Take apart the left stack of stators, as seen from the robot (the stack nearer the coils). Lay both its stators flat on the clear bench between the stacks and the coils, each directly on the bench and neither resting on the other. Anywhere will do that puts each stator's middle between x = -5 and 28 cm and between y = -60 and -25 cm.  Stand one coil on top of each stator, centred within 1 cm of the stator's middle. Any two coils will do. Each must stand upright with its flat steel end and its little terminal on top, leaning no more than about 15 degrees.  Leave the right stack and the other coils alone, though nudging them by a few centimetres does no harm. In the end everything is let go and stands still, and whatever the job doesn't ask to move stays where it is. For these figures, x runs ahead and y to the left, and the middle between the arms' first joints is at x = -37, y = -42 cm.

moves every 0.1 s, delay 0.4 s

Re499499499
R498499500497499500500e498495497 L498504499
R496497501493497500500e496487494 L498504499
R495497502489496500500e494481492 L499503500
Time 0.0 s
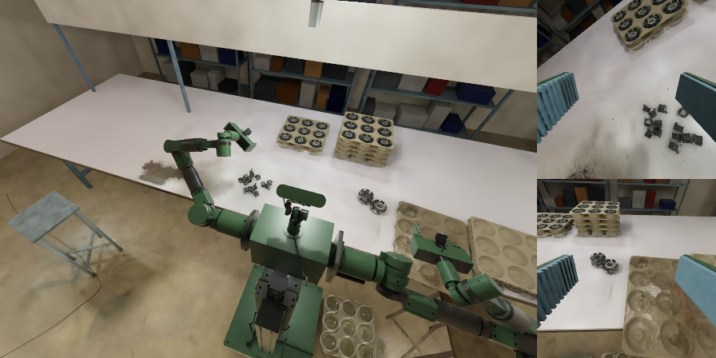C548 R650689356533537587594497465086e697699273 L475686489528563573568540439086e385677461

R495495504487495500500e493475491 L499503500
R494493507485494500500e491468492 L499503499
R494492512483493501500e490461495 L499503499
R495492518481492501500e489455500 L499502500
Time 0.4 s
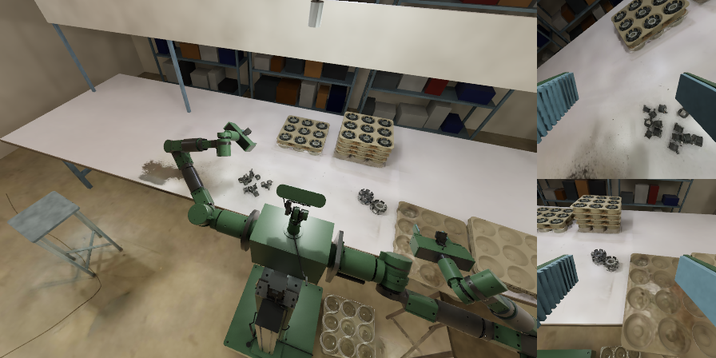C548 R649687356531544584595494469086e695694271 L475686489528563573568540439086e385677461

R496492525480491502500e489449507 L499502500
R498493532480491502500e489446516 L499503499
R500497540481491502500e489444526 L499503499
R502502548481490502500e489444536 L499503500
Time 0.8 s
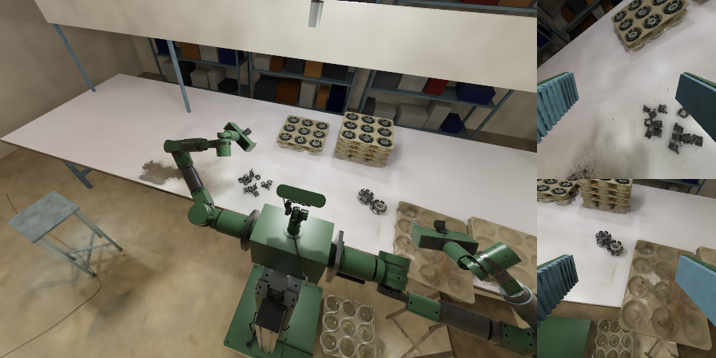C548 R647684361522564574597488481086e691678270 L475686489528563573568540439086e385677461

R505508555481490502500e490445548 L499502500
R507517561481490501500e491450559 L499502499
R508527566482489501500e491457569 L499502499
R509537567484489501500e492467575 L499503500
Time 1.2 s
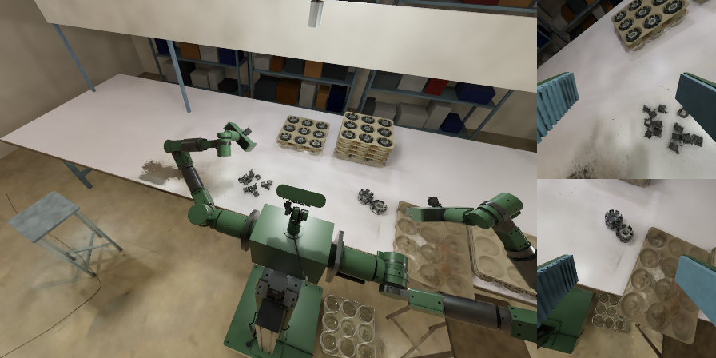C548 R647681378511582556599487499086e686656281 L475686489528563573568540439086e385677461

R509546567485489500500e492477580 L499503500
R508555565486489499500e491487584 L499503499
R506562560487488499500e491498585 L499503499
R504567554488488499500e491508582 L499503500
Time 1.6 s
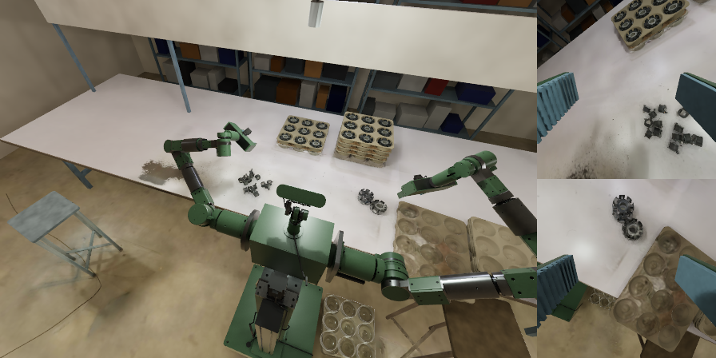C548 R651691405503594535598490518086e682639306 L475686489528563573568540439086e385677461

R501570549489488499500e490516578 L499502500
R499571542490488499500e489522571 L499502499
R497568534492489500500e489526562 L499503499
R495562527493490500500e490527553 L499503499
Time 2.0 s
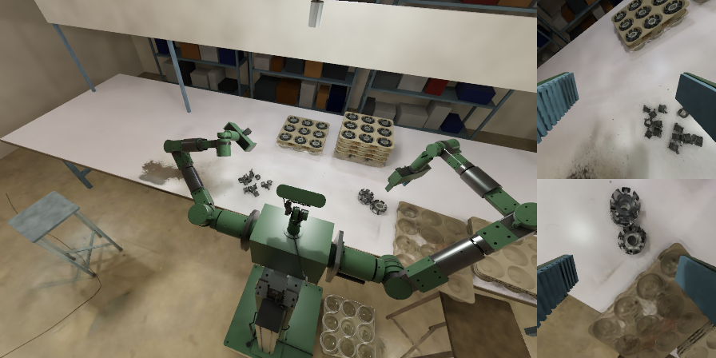C548 R654716431501599517593493536086e678636339 L475686489528563573568540439086e385677461

R494555521494491500500e490526544 L499502500
R494545515495492500500e492523534 L499503500
R495533510497495500500e494518524 L499503499
R496519506498497500500e497510513 L499503499
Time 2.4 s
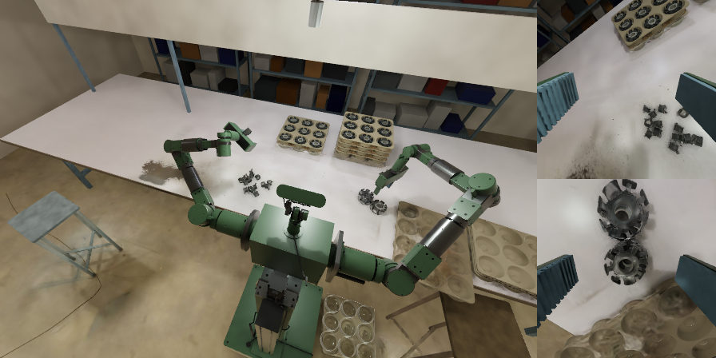C548 R654743447501600505585497552086e674644365 L475686489528563573568540439086e385677461

R498507502e499504505 L499502500
L499502500
L499503499
L499503499
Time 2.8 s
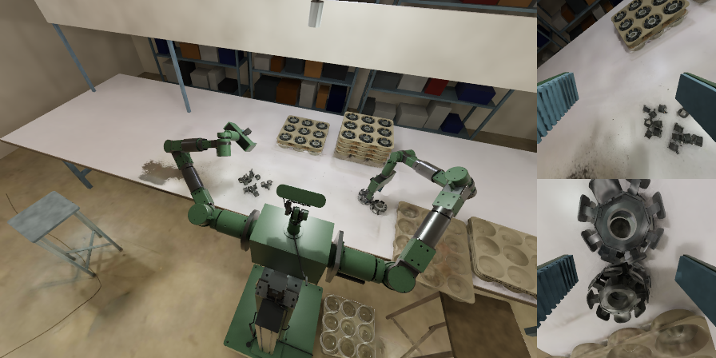C548 R653757452501600500581499559086e671651377 L475686489528563573568540439086e385677461

L499503500
L499503500
L499502499
L499502499
L499502500
L499503500
L499503499
L499503499
L499502500
L499502500
R499504499 L499503499
R499508498 L499503499
R500509498 L499502500
R500507499 L499502500
R500506499 L499503499
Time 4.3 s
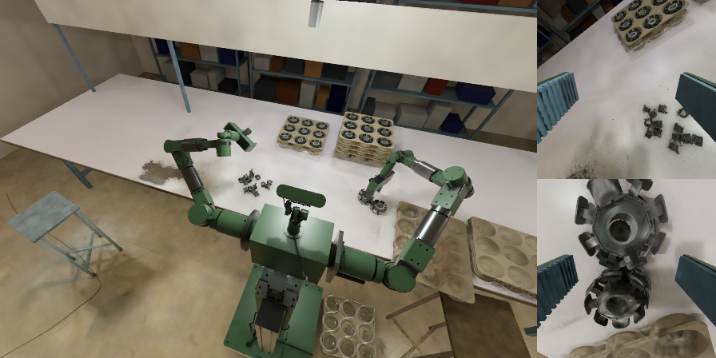C548 R652758452501600500580499560086e671652378 L475686489528563573568540439086e385677461

R499506498 L499503499
R499506498 L499503500
R500505499 L499503500
R500504500 L499503499
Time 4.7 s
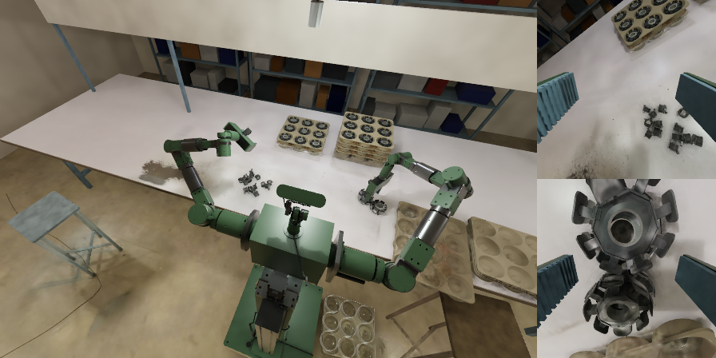C548 R652761451501600500580499560086e671653378 L475686489528563573568540439086e385677461

R500504501 L499502499
R500504501 L499502500
R499503501 L499503500
R499503501 L499503499
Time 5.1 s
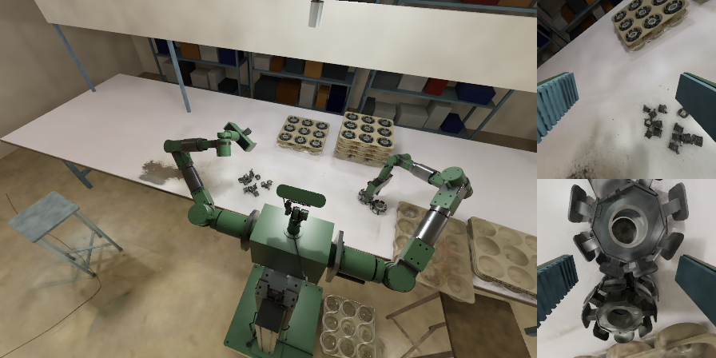C548 R651763451501600500580499560086e671654379 L475686489528563573568540439086e385677461

R500503501 L499503499
R500503500 L499502500
R500503501 L499502500
R499503501 L499503499
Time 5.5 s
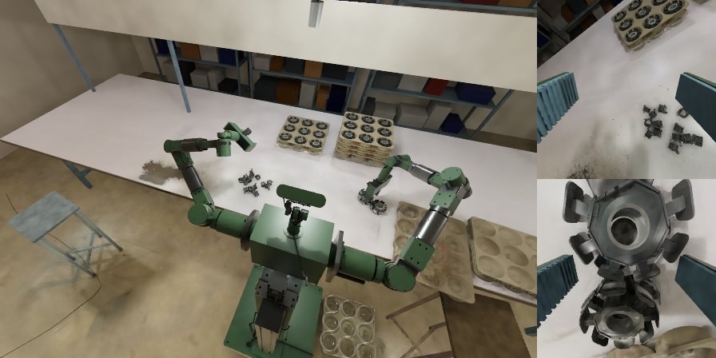C548 R651765451501600500580500560086e671655379 L475686489528563573568540439086e385677461

R499504500 L499503499
R500503501 L499502500
R500503501 L499503500
R499503501 L499503499
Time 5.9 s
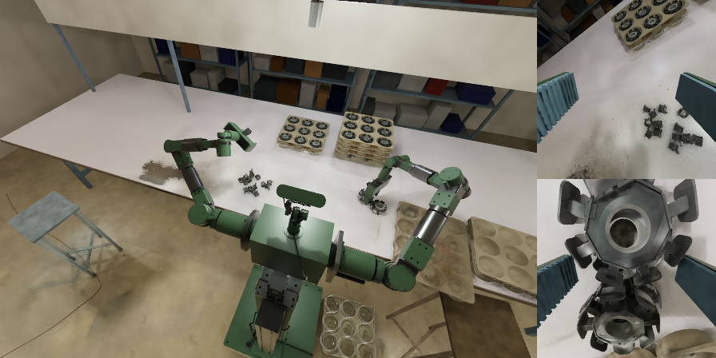C548 R651766451501600500580500560086e671656380 L475686489528563573568540439086e385677461

R500502500 L499503499
L499503499
L499502500
L499502500
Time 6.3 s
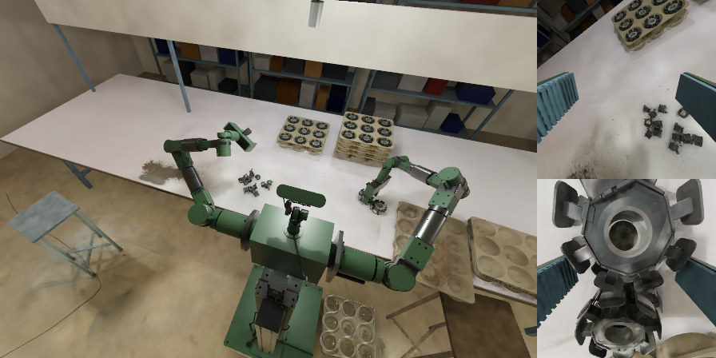C548 R651767452501600500580500560086e671656381 L475686489528563573568540439086e385677461

L499502500
L499502500
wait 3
R500500500500500500460
R500500500500500500460
R499500500500500500460
R499500500500500500460
R500500500501500500460
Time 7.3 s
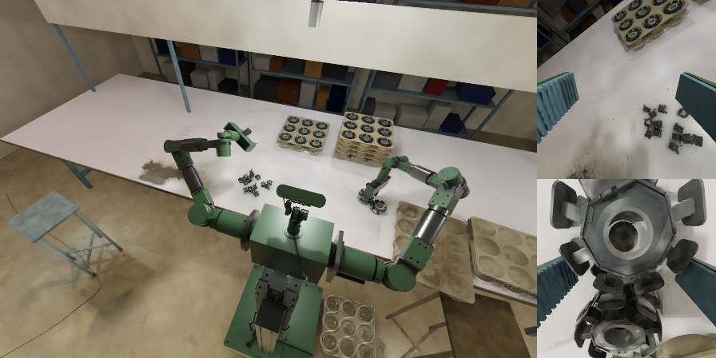C548 R651767452501600500580499559080e671656381 L475686489528563573568540439086e385677461

R500494500
R500488500
R500486500
R500487501
